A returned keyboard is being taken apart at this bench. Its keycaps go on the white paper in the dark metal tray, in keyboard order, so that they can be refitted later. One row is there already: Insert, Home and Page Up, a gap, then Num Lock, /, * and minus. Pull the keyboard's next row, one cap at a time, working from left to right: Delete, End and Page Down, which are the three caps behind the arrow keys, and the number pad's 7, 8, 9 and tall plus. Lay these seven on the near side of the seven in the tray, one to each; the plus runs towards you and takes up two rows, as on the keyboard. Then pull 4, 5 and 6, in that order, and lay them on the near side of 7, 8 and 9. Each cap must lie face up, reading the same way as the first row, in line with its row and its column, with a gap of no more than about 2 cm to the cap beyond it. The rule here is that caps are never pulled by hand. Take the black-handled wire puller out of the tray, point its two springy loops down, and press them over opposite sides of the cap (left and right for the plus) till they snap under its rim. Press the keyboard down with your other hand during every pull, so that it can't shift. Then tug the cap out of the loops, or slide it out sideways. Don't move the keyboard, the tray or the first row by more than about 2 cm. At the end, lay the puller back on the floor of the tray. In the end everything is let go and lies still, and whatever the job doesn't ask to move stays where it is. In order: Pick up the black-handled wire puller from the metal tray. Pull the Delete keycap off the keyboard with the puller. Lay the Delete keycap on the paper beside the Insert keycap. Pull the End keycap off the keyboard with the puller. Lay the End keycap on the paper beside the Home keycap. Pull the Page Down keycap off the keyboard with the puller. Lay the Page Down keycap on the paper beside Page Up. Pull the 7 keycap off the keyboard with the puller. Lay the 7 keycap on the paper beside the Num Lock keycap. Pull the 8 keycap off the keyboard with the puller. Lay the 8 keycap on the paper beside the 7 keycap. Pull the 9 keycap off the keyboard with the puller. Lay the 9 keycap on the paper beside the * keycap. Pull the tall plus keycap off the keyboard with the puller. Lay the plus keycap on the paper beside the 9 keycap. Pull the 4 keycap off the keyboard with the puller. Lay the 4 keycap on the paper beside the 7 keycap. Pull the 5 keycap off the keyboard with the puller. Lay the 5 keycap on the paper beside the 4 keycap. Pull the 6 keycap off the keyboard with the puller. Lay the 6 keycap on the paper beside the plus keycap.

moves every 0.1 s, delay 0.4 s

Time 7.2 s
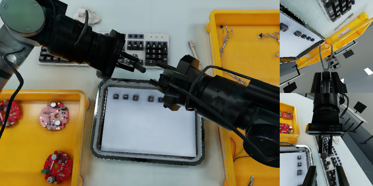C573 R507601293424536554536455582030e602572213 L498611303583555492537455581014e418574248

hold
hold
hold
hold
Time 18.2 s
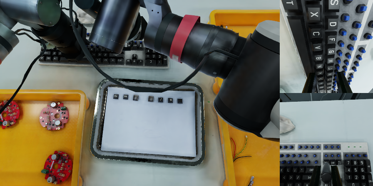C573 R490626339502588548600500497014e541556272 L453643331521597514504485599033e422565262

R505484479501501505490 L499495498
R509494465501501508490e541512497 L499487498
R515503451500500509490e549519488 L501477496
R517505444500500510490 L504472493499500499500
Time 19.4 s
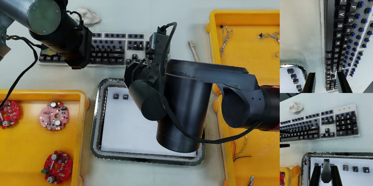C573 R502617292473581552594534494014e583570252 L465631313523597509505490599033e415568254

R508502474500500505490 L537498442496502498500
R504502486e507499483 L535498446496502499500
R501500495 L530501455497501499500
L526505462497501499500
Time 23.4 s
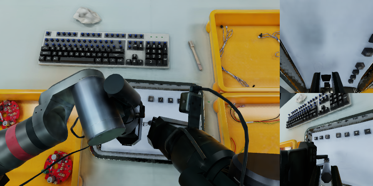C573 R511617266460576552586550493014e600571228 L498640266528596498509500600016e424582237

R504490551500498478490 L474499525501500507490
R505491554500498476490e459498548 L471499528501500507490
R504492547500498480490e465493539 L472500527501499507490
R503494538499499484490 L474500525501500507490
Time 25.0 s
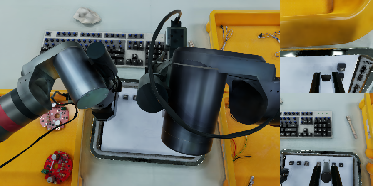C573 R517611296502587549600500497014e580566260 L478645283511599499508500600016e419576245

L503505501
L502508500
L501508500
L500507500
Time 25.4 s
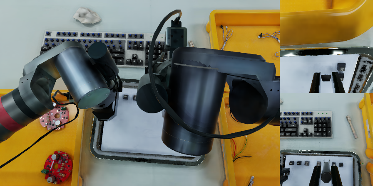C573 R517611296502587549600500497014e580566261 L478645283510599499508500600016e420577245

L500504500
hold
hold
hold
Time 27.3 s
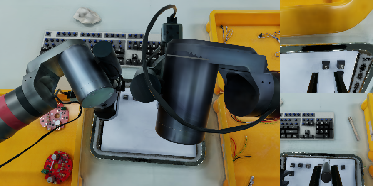C573 R513612303501588548600500497014e575564264 L479641283509600499509501600022e420576247

R474506551 L469495557504498496500
R477508545 L468495559505498496500
R484510530 L469497556505497496500
R491510518 L471500552504497496500
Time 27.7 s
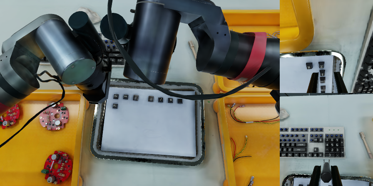C573 R502615325501587549600500497014e562559271 L470637299514599503508495600022e416571251

R497510507 L478506541503498497500
R499507501 L484509531503499498500
R500505499 L494511515
R500503499 L498511506
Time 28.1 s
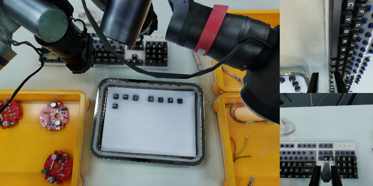C573 R495619339501587549600500497014e550555274 L457636322519598510506489599022e416566258

R501502500 L501508501
L500504500
Re500495503
Re500495503
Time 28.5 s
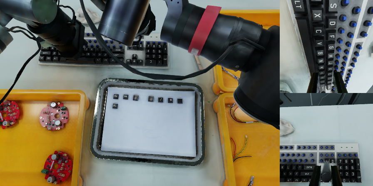C573 R494620339501587549600500497014e548555274 L453641330521597513505486599022e419564262

R501499501
hold
hold
hold
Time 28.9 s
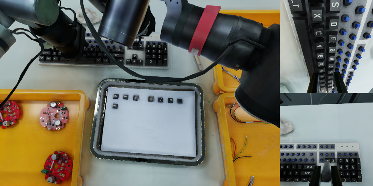C573 R494621339501587549600500497014e548555274 L453642330521597513505486599022e420564262

R500502499 L500501500500500500512
R500503500 L500502500500500500512
R501506500 L501504500500500500507
R500509499 L501505501
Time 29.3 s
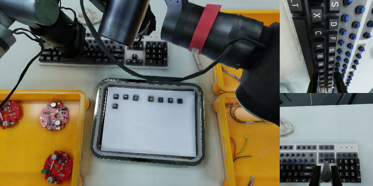C573 R494621339501587549600500497014e548555274 L453642330521597513505486599022e421564262

R500511498 L500504500
R500511499 L499503500
R500509499 L499503499
R500509499 L499503499
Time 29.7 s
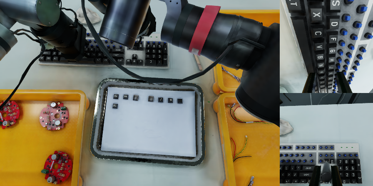C573 R495623339501587549600500497014e548555274 L453643331521597513505486599033e421564262

R500507498e498496502 L499503499
R500504498e499495503 L499503499
L499503498
L499503498
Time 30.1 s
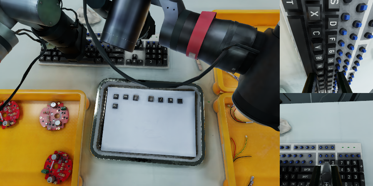C573 R495626339501587549600500497014e547556273 L453643331521597513505485599034e422564263

R501498500 L499503498
R501495500 L499503498
R500485500 L499503498
R499477500 L499503498
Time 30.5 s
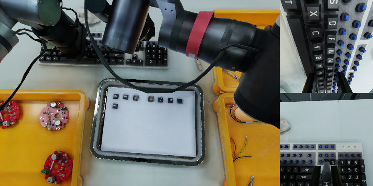C573 R494627339501587549600500497014e547555274 L453643331521597513505485599034e422564263

R499474498 L499503498
R500476492500500502490 L499503498
R503484478500500506490 L499495498
R506492466501501508490 L499487498
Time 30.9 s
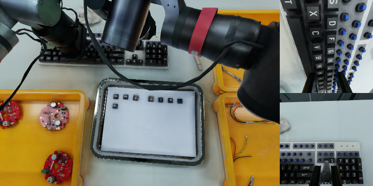C573 R495622339502587548600500497014e549554275 L453643331521597513505485599034e422564263

R511502451501501509490 L500477496
R511505442501500511490 L503472493499499499500
R514508434500500512490 L511480481
R514507430500500514490 L518490470498501499500
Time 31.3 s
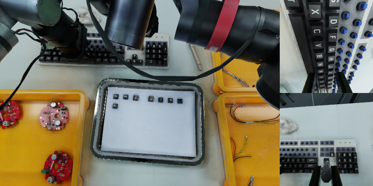C573 R496615330496587549600507495014e559555274 L453641331521597513505486599034e420564262

R515508429500500514490e543528452 L525497456496502499500
R515508429500501513490e540527444 L529498451497501500500
R513507433499502513490 L534499444497502499500
R511507438499500512490 L538498440496502498500e505522474
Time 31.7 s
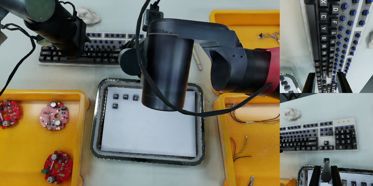C573 R501616304481584551596526494014e578563263 L459632323523597511505487599034e415565258

R510505450500500509490 L539498438496502499500e510523475
R509504459499501507490e520502459 L541497439496501498500
R504502476499500505490e512501472 L538498442496502498500
R502502488 L535498446496502499500
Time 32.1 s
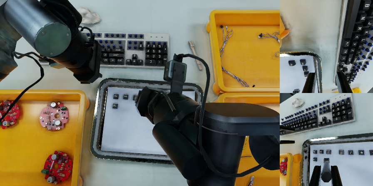C573 R507619278466578552590544494014e593570244 L473631301524597506506492600034e414571250

R501500497 L530502455497501499500
L527506462498501499500
L518514475
L514518485498501499500
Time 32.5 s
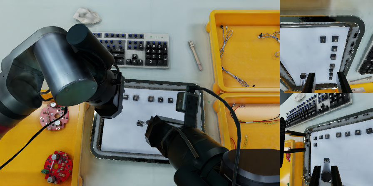C573 R509620267461576552586550493014e599571232 L489629277526597500507498600034e420578242

L507519494e502501499
L505517497e501500500
L500509500
L500502500
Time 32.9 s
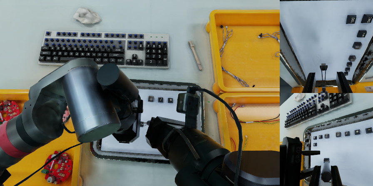C573 R510620266461576552586550493014e600571231 L498634267528596498509500600034e424582238

hold
hold
hold
hold
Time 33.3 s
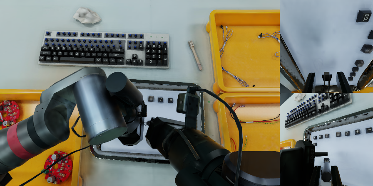C573 R509620266460576552586550493014e600571231 L500638266528596497509500600034e425582237

L499500500500500500466
L499500500500500500466
L500500500500500500481
L499501500500500500484
L499501500500500500484
L499500500500500501484
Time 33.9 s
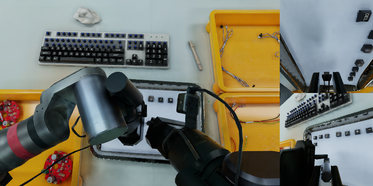C573 R509620266460576552586550493014e600571231 L500638266528596497509500600016e425582237

hold
hold
hold
hold
R501497500 L499502501
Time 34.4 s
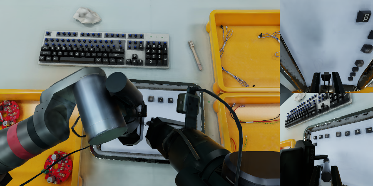C573 R509620266460576552586550493014e600571231 L500638266528596497509500600016e425582237

R503494500 L498505501
R505490500 L495508500
R505486501 L490512500
R505487507501500498490 L488513501
R508492512500500494490 L495506503
R508492527500499487490 L491503511500500503490
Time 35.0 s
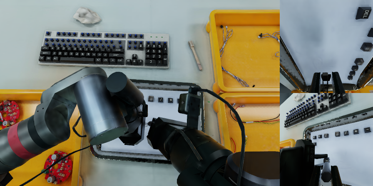C573 R511619266461577551587549492014e601570232 L501639266529596498509499600017e425582237

R508492541500498481490 L488501518501499506490
R508491551500498478490 L486499526502500508490
R509491553500498477490e465495545 L485499529501500509490
R508491548500498480490e470492536 L487501527501500508490
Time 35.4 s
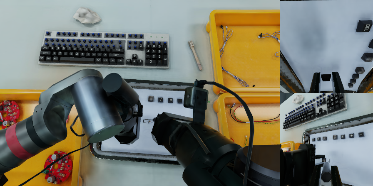C573 R515615271469581550591540493014e598568239 L496643268525597497509501600017e424581238

R507493539499499483490 L489503523501500507490
R503496522500499491490 L493507513500500504490
R499498507 L498510506
Re501491508 L501511501
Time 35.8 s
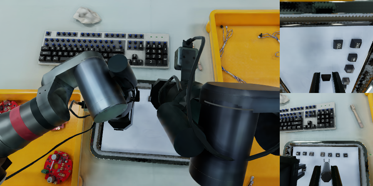C573 R519612291495587548600508496014e587567254 L489643279513599499508500600017e426579244

Re501489510 L501509500
R501499502 L501506499
L501503499
L502501499
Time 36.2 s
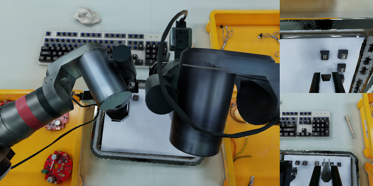C573 R519612295501588548600501497014e582565260 L487647283509600499508500600017e428579247

Re500493507
Re500493506
hold
hold
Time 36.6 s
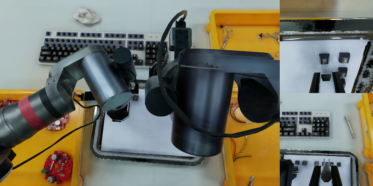C573 R519611296501587549600500497014e583563262 L487648283509600499508500600017e428579247

hold
hold
hold
L500500499500500500514
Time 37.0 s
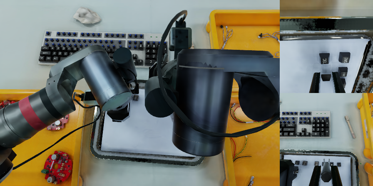C573 R519611296501587549600500497014e583562263 L487648283509600499508500600017e428579247

L500500499500500500506
hold
hold
hold
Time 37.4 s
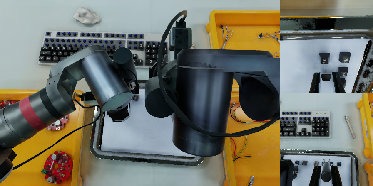C573 R519611296501587549600500497014e583561263 L487649282509600499508500600018e428579247

hold
hold
L499494500
L499487500
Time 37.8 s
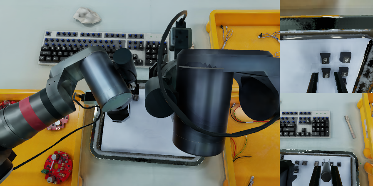C573 R519611296501587549600500497014e583561263 L487649282509600499508500600023e428579247

R499500502 L498480503
R498500504e498490509 L498475506
R491501518e492488514 L490479518502500499500
R487502532 L482485528503500498500
R480503544 L471491540503499497500
R475504552 L467495548504498497500
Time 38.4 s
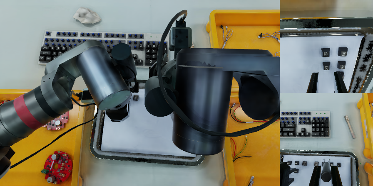C573 R519612296501588548600501497014e582560265 L487641283509600499508500600023e426577248

R474503555 L461495554504497497500
R474504555 L461494556504498496500
R476506550 L460495556505498496500
R479508544 L463497552504498496500
